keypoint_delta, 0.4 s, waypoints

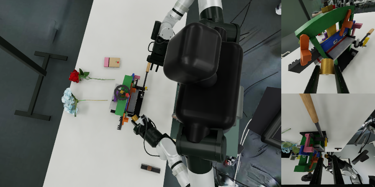R 84 1062 395, -23 72 -65, 95 3 -31, 21. L -21 1099 88, -63 43 65, 77 26 58, 35. Camera 1250, 0 97 22, 100 0 0

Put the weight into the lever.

R500500500496500501505500498 L501501499472492478525511517
